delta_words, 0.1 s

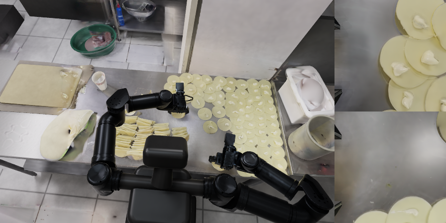R 308 1120 277, 3 99 11, 96 0 -27, 87. L 89 1133 592, 1 99 16, 100 0 -2, 85. Camera 1148, 2 88 47, 100 -2 0

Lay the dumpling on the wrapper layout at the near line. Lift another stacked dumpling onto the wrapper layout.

R left 2 down 16 near 2 tipaway 0 close 3 L right 1 down 6 tipaway 0 close 4
